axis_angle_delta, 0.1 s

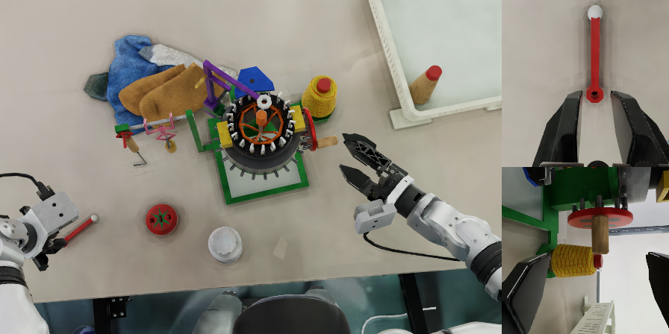R 314 -126 137, 68 70 -21, 25 5 97, 73. L 216 367 40, 12 -17 -98, -81 -59 0, 22. Camera 90 39 927, 26 -1 -96, -4 -100 0

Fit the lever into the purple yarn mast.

right position: 0.0 0.0 0.0; gripper: 7.4
left position: 0.3 -0.2 -0.9; rotation: -0.20 -0.56 0.81 2.0; gripper: 2.3
